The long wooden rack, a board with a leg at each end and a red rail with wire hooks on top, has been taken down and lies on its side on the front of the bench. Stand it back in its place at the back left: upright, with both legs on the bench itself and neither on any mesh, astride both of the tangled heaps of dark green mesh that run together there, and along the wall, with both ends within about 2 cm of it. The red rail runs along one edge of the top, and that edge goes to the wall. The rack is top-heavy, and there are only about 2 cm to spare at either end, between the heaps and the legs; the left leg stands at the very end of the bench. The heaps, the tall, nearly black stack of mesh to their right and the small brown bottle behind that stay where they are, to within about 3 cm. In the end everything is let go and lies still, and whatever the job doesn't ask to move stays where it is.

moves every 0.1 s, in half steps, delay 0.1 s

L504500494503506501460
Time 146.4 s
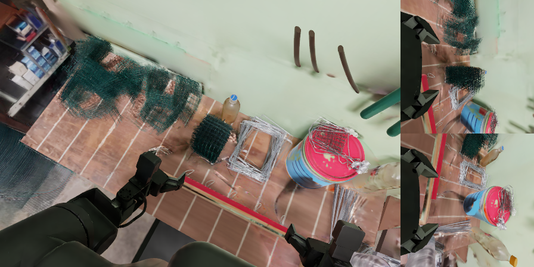C570 R577683248516582555595502468107e539637147 L479686298548560564581499441107e403620200

L508502488504512500460
L512506477505520502460
L514506472509526505472e455480537
L518506466511532506485e451478543
L521508458509536507493
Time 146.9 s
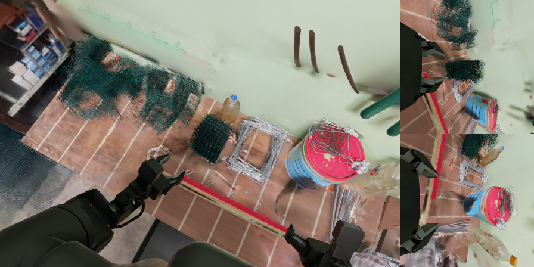C570 R577683248516582555595502468107e539637147 L482685294557557560570505429055e397618205

L523508458509534507500
L523508462511534506500
L525508461509536507500
L526508463508536509500
L529504466508536509500
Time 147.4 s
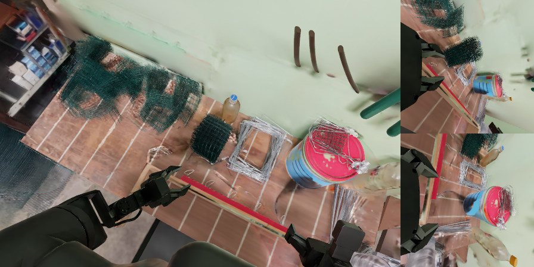C570 R577683248516582555595502468107e539637147 L489687284570556544543517411051e389614215

L530504468508536509500
L532504469507534512500
L535502470507534512500
L538500473505534513500
L536502476504534516500
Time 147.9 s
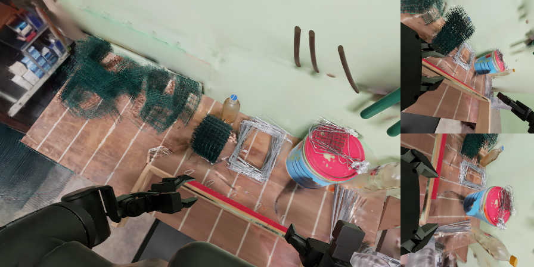C570 R577683248516582555595502468107e539637147 L496689275574562524510525404051e387616228

L539498479503534516500
L542500480499532518500
L543500484497530519500
L544500486498528520500
L545502489498524525500
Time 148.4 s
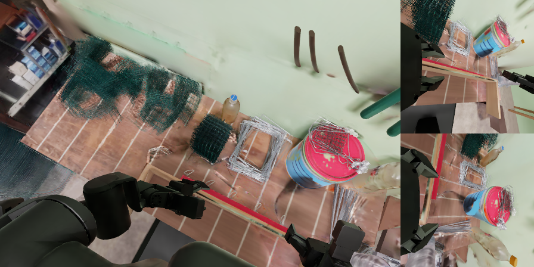C570 R577683248516582555595502468107e539637147 L504691269565576502477522405051e392625242

L550504490496522526500
L553506491496516526500
L545510494496510526500
L536506493496508517500
L529506496500506515500
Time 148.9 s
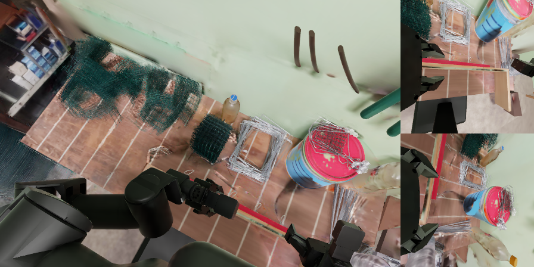C570 R577683248516582555595502468107e539637147 L514694267544589489459509409051e412639257

L522508495501504517500
L523506492501504513500
L518506497500502511500
L512504497499502509500
L513504499500500506500
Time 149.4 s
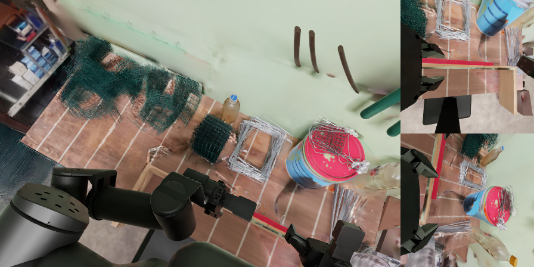C570 R577683248516582555595502468107e539637147 L518696265531594488456503410051e425643264

L512506497501500508500e532510499
L513506495500502511500e536512498
L510506493499500507500
L506502500
hold
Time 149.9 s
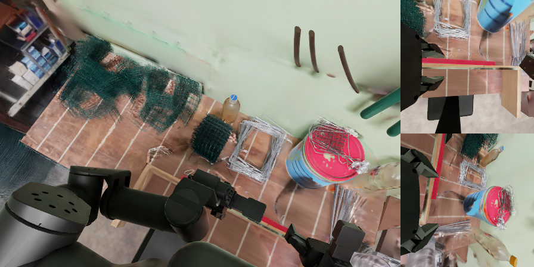C570 R577683248516582555595502468107e539637147 L520697264525596488456500410051e432645265

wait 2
L504508500502500504500
L508518499503502507500
L511530495507502510495
L511538495508500514495e538514477
L508526494504502509500e524514470
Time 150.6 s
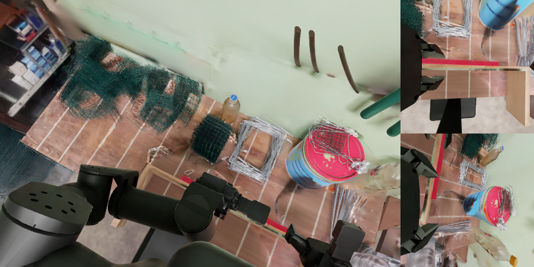C570 R577683248516582555595502468107e539637147 L522702265519598491456501410048e437646265

L503526492500500506494
L502528499503500507494
L503526497503500507500
L504520498e512506477
L502512499502500504500e505506476
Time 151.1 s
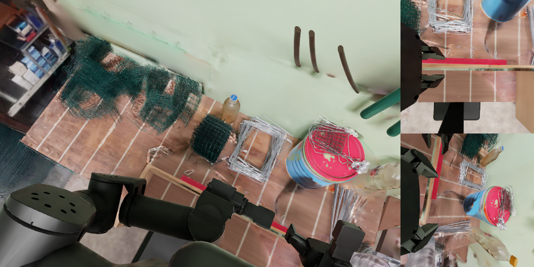C570 R577683248516582555595502468107e539637147 L523708264513599494455500411041e442648261

L498512496500500504495
L501514497501500502495
L502514499501500502500
L500514496502500504500
L501512497
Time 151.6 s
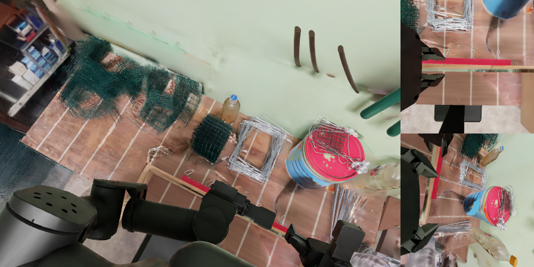C570 R577683248516582555595502468107e539637147 L523711264510599495455500410037e443649258

L501506497501500502463
L499502498498500501463
L500500500500502500477e498502490
L500500500500500500485e498502490
L500500500500500500485
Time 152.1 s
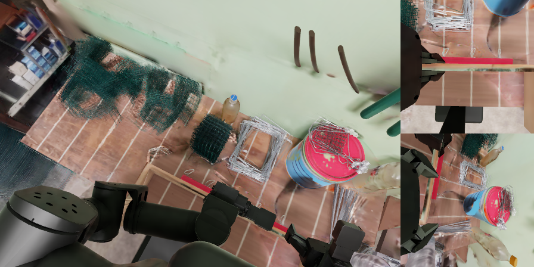C570 R577683248516582555595502468107e539637147 L524712264509600496455501411016e444649257

L501500497498500501485
hold
hold
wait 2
L497482499
L496464502499500498490
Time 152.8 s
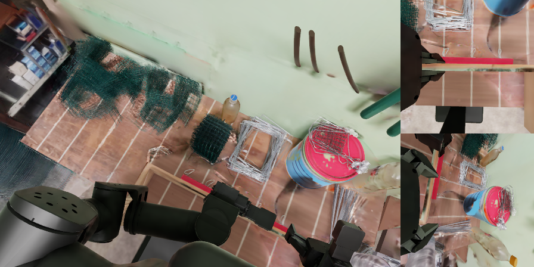C570 R577683248516582555595502468107e539637147 L523712263508600496455500411016e444649257

L479456511500502496490
L461452521500504496490
L459466517
L458476520e450490504
L448482520499502498490e436486499
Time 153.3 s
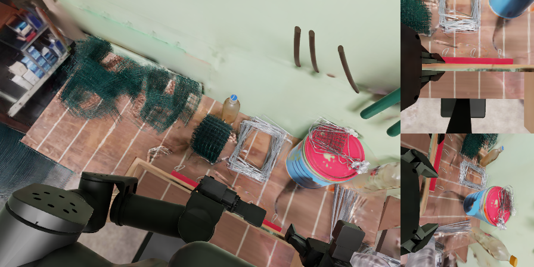C570 R577683248516582555595502468107e539637147 L514705266508600495454499411016e435647262

L434486524
L459488517
L463488516
L449488519
L433490526
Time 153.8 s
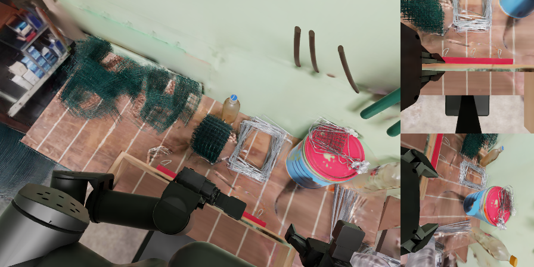C570 R577683248516582555595502468107e539637147 L500703270507600494453498412016e422642262

L460490519
L461488516503498497490
L449486519
L431488527502496499490
L460488519
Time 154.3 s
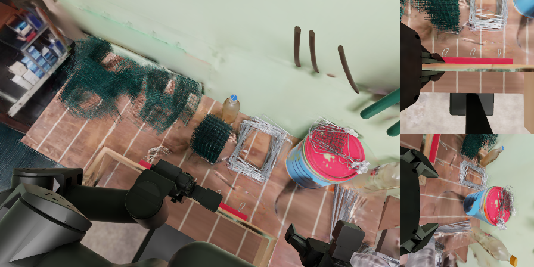C570 R577683248516582555595502468107e539637147 L486702275508600495454499411016e407634262

L462484518502496499490
L452480520501496497490
L436480529502494499490
L440474532502494499490
L442470531502494499490
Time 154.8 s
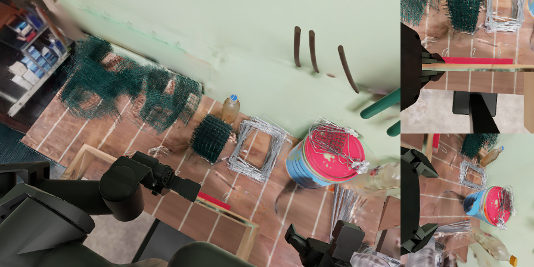C570 R577683248516582555595502468107e539637147 L472700281508600495459499409016e395623262

L452472531504494498490
L453468533504496498490
L453462533501496497490
L459464532502496499490
L456454540508496499490
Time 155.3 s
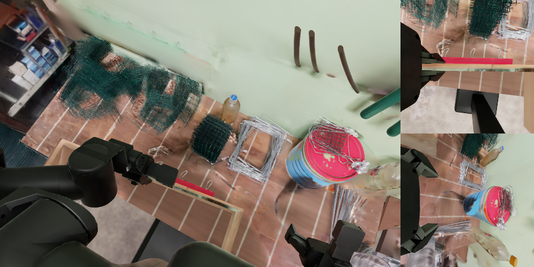C570 R577683248516582555595502468107e539637147 L458693288508600495465499406016e384608261

L447442544509496496490
L440430554514498496490
L439426556518496497490
L443420555523498492490
L447414555528502490490
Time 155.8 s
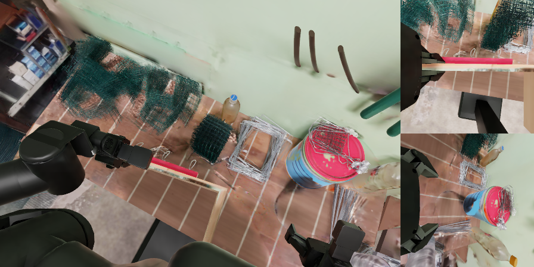C570 R577683248516582555595502468107e539637147 L444678299512599505468509406016e377597246

L451412558533502490490
L453412559535502492490e508482412
L457414557537504489490e511486424
L457416557537504489490
L457418557537504489490
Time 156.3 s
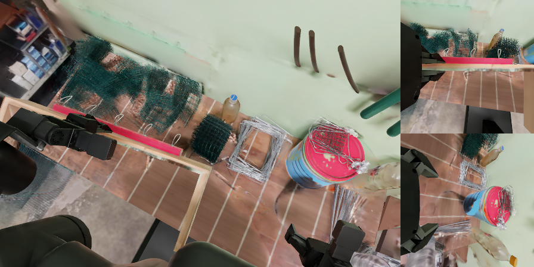C570 R577683248516582555595502468107e539637147 L433658312523592531468538413016e378594222

L460418560537504489490
L464420563538504486490
L466422564538504486490
L469426565538504486490
L471426569539504485490
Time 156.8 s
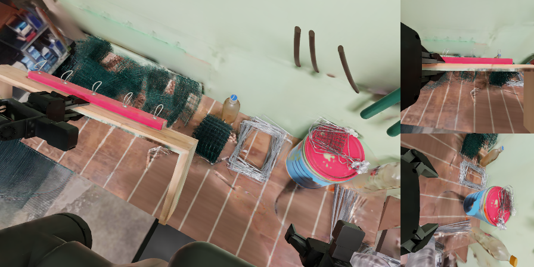C570 R577683248516582555595502468107e539637147 L423641326535576556470565430016e381596214

L474430572539504484490
L477432575538504482490
L488436575536504483490
L494442572533504486490
L500456552526504489490
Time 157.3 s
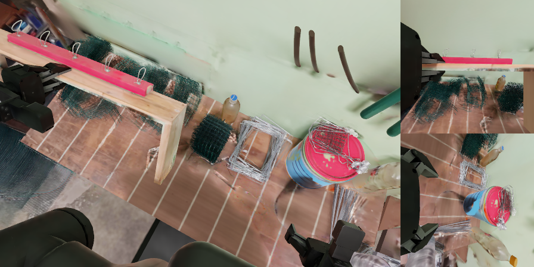C570 R577683248516582555595502468107e539637147 L416628343545551574479586453016e381602220

L507458553525504487490
L510456565531506485490
L512456558528506488490
L518464558523504488490
L526466567527504486490
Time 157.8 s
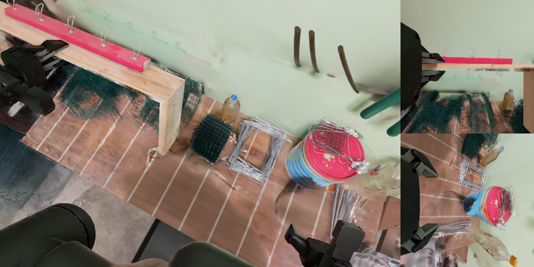C570 R577683248516582555595502468107e539637147 L416623356550532581486595471016e381607231

L529462564527504486490
L535468561523504488490
L539474566523504488490
L544472568525504487490
L545474559521502489490
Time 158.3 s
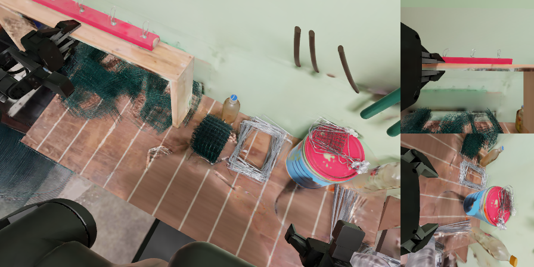C570 R577683248516582555595502468107e539637147 L423622372554513583494599489016e382610244

L543478549516502491490
L539476540514504492490
L531472532513502495490
L522470526511502495490
L519470520511502495490e499488524
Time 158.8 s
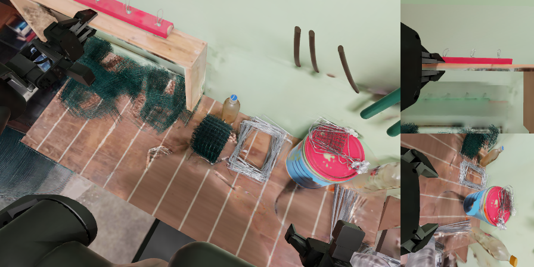C570 R577683248516582555595502468107e539637147 L430624382554504584498600496016e384611255

L519468518511502495490
L518468516508502494490
L515470515508502494490
L515466515510500493490
L515464515509500496490
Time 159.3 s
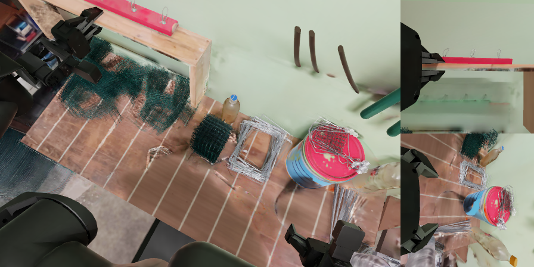C570 R577683248516582555595502468107e539637147 L433625385555502584499600498016e384610259

L514466513509502496490
L515464511509502496490
L510466509509502496490
L507464506509502496490
L507462506509502496490
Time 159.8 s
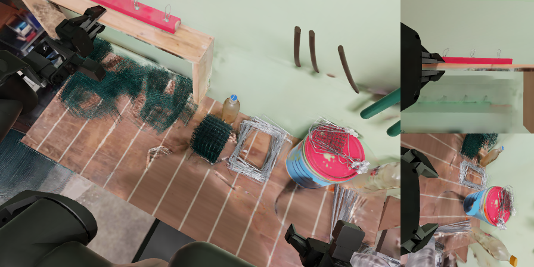C570 R577683248516582555595502468107e539637147 L435626387554501584500600499016e385611260

L507462506507502497490
L506464504507502497490
L506464504507502497490
L506462504509502496490
L504462505509502496490
L504464505509502496490
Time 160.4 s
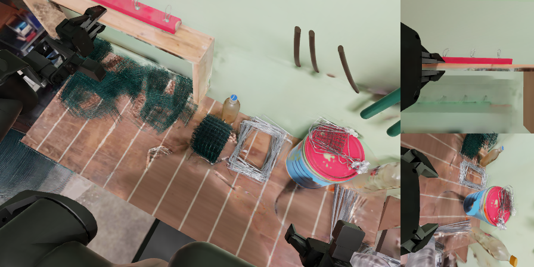C570 R577683248516582555595502468107e539637147 L435626387555501584500600499016e385610261

L504464505507500497490
L507464506507500497490
L506462504507502497490
L504462505508502494490
L504462505508502494490
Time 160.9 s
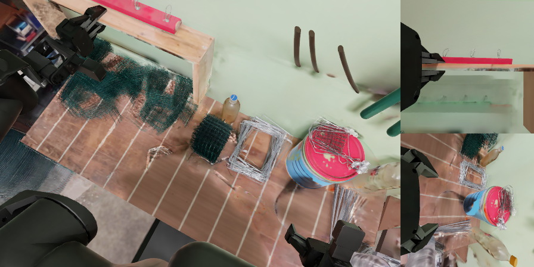C570 R577683248516582555595502468107e539637147 L435626387555501584499600499016e385610261

L504462505509500496490
L506464504507502497490
L506464504507502497490
L504464505507502495490
L504464505507500497490
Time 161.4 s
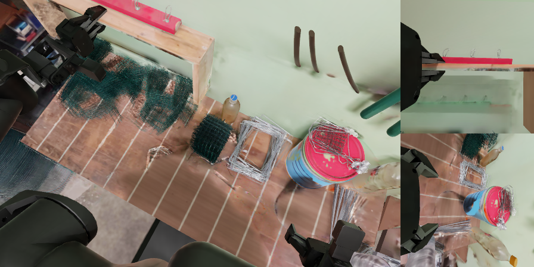C570 R577683248516582555595502468107e539637147 L435626387555501584500600499016e385610261

L504464505507500497490
L506462504509502496490
L504462505508502494490
L504464505509502496490
L504464505507500497490
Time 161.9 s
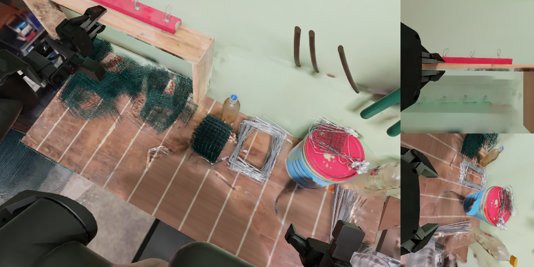C570 R577683248516582555595502468107e539637147 L435626387555501584500600499016e385610261

L506462504507502497490
L506462504508502494490
L504462505508502494490
L504462505507500497490
L506464504507500497490
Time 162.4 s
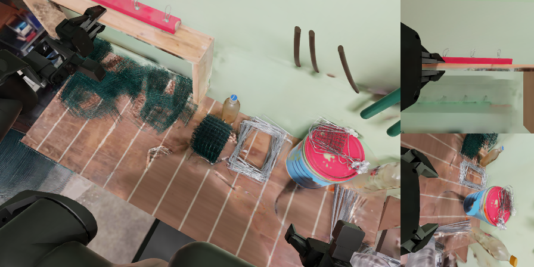C570 R577683248516582555595502468107e539637147 L435626387555501584500600499016e385610261

L506462504509502496490
L504464505509502496490
L504464505507502497490
L505464507507502497490
L504462505507502495490
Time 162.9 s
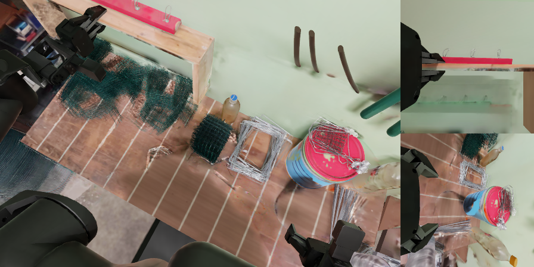C570 R577683248516582555595502468107e539637147 L435626387555501584499600499016e385610261

L504462505508500494490
L506462504509500496490
L506464504509502496490
L506462504507502497490
L507464506507502497490
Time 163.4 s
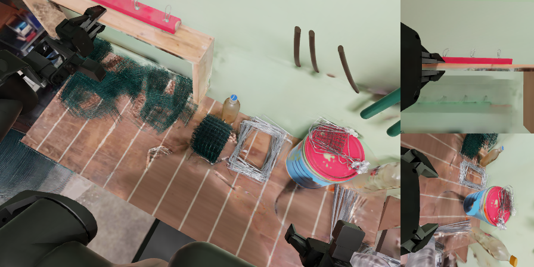C570 R577683248516582555595502468107e539637147 L435626387555501584500600499016e385610261

L507462506509502496490
L504462505508500494490
L504464505507500495490
L506464504507502497490
L506462504509502496490
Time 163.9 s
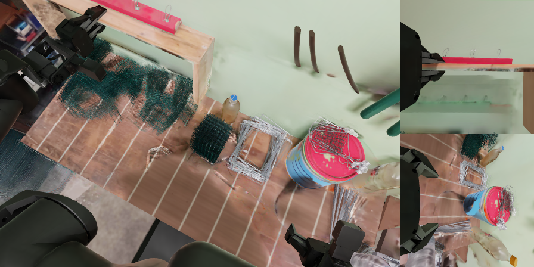C570 R577683248516582555595502468107e539637147 L435626387554501584500600499016e385611261

L504462505509502496490
L504462505507502497490
L504462505507502497490
L506462504509502496490
L504462505509500496490
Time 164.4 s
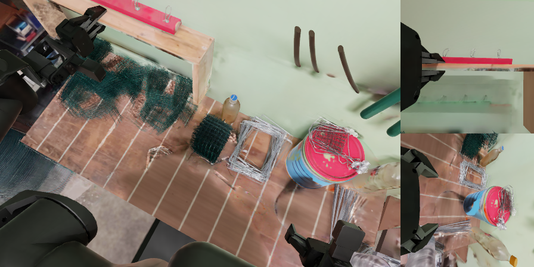C570 R577683248516582555595502468107e539637147 L435626387555501584500600499016e385610261

L505464507507500497490
L506464504507502495490
L506464504507502495490
L506462504509502496490
L504462505509500496490
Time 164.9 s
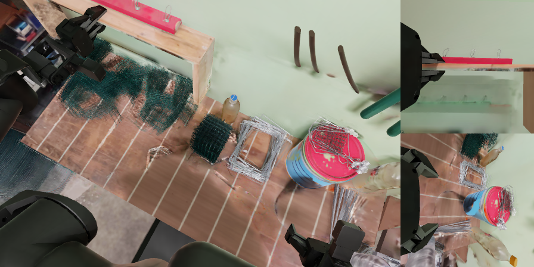C570 R577683248516582555595502468107e539637147 L435626387555501584500600499016e385610261

L504464505507500497490
L504464505507502497490
L504464505508502494490
L504462505508502494490
L505462507507500497490
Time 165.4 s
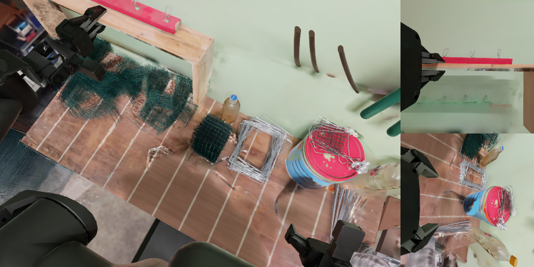C570 R577683248516582555595502468107e539637147 L435626387555501584500600499016e385610261

L506462504507500497490
L506462504509502496490
L506464504509502496490
L504464505507502497490
L504464505507502497490
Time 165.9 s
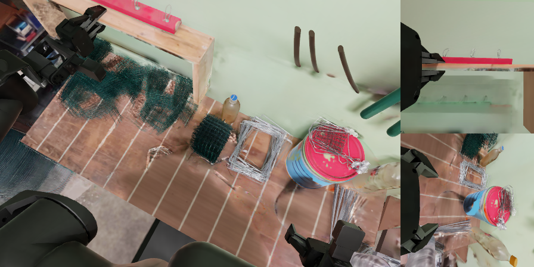C570 R577683248516582555595502468107e539637147 L435625387555501584500600499016e385611261

L507478512507500497490
L510494518509500496490
L516516522507502497490
L517530525507502497490
L513512521507500497490
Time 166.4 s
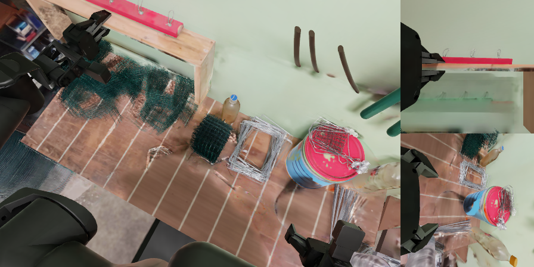C570 R577683248516582555595502468107e539637147 L436633389554500584500600500016e386611264

L512512519507500497490
L512520523509500496490
L510532524507502495490
L511534521507502495490
L510532524507500495490
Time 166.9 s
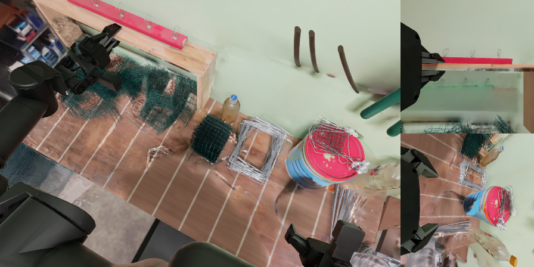C570 R577683248516582555595502468107e539637147 L438648392555501584499600500016e392615271

L508528523507498495490
L509528520508500494490
L506524519508500494490
L504508520507498495490
L501498519507498495490
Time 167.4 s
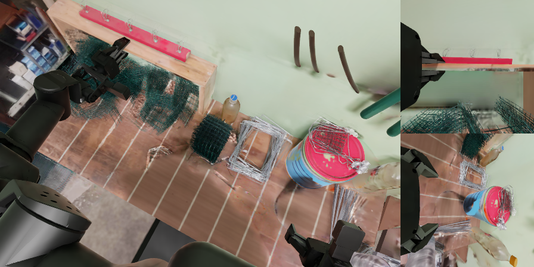C570 R577683248516582555595502468107e539637147 L440665394555501584498600499016e402622277

L501494517508500494490
L502492514508500494490
L501488513506500493490
L501484513505500496490
L500484511505498496490
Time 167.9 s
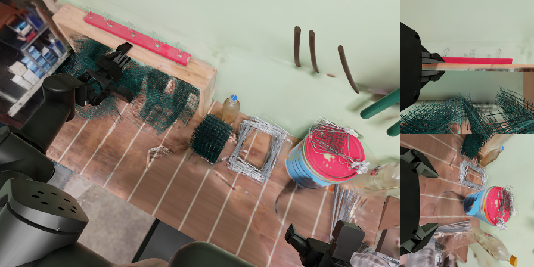C570 R577683248516582555595502468107e539637147 L440671395555501584499600499016e407624281

L501482508506498498490
L500486506
L500490504502500499490
L501494502
L501498502500500500490
L500500500
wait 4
L501498502500502500535
L501498502500502500535
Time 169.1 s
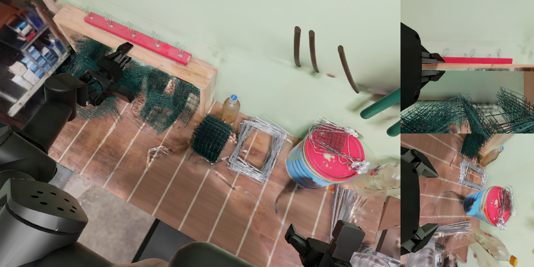C570 R577683248516582555595502468107e539637147 L440671395554500584499600500019e408624282

L501496502500500500528
L500496500500500500509
L500494500
L498496501
L488496488502500499506
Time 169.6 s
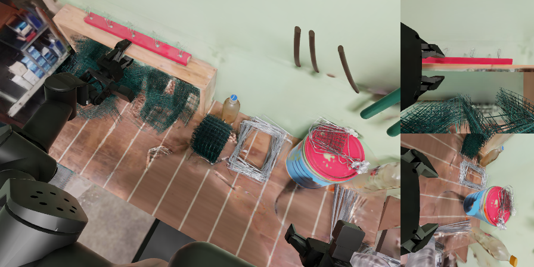C570 R577683248516582555595502468107e539637147 L441671396555501584500600499049e407624281

L481496475502500499506
L469498459
L462496447
L458494437
L460490437
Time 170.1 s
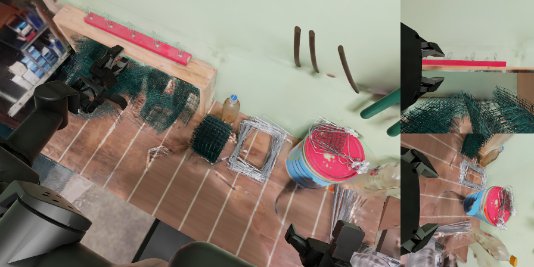C570 R577683248516582555595502468107e539637147 L434670387554499584500600500055e400622273

L467490447
L467478449
L465462448
L471462456
L480468467
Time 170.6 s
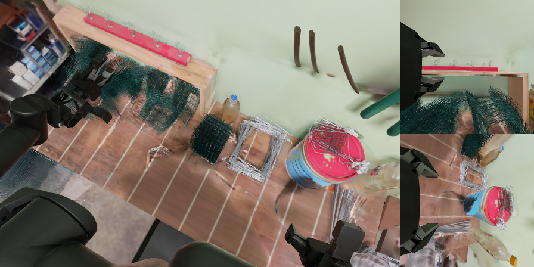C570 R577683248516582555595502468107e539637147 L426664374554500584500600500055e388615262

L491480484
L498492494
hold
hold
hold
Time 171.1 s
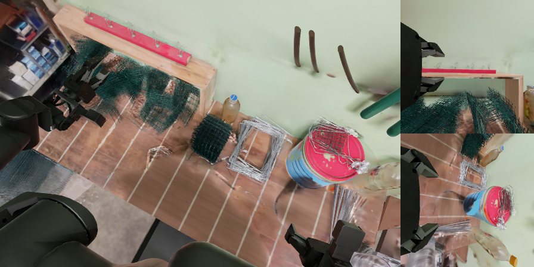C570 R577683248516582555595502468107e539637147 L424661370555500584500600500055e384612258

hold
hold
hold
hold
hold
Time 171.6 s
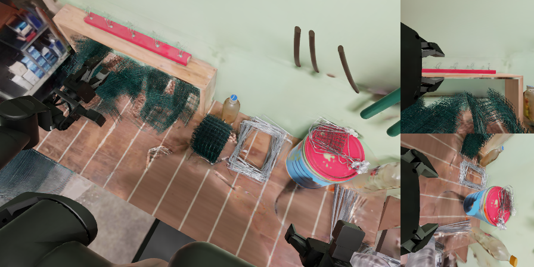C570 R577683248516582555595502468107e539637147 L424660371555500584500600500055e384611258

hold
hold
hold
hold
hold
